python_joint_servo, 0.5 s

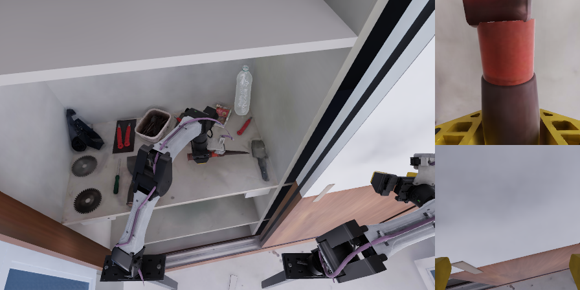R joints -73 68 78 -76 -54 -59, 191 -480 310, 84 1 -54, -2 -100 -4, 94. L joints -29 137 123 -77 -1 54, 410 90 66, 1 1 -100, -99 -12 -1, 35. Camera -109 35 906, 57 -2 -82, -1 -100 1
right.servo_j([-1.277, 1.181, 1.356, -1.335, -0.935, -1.023])
right.gripper.move(0.094)
left.servo_j([-0.501, 2.388, 2.154, -1.337, -0.009, 0.950])
left.gripper.move(0.035)

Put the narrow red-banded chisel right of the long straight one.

left.servo_j([-0.465, 2.197, 1.858, -1.259, 0.000, 0.556])
left.gripper.move(0.000)
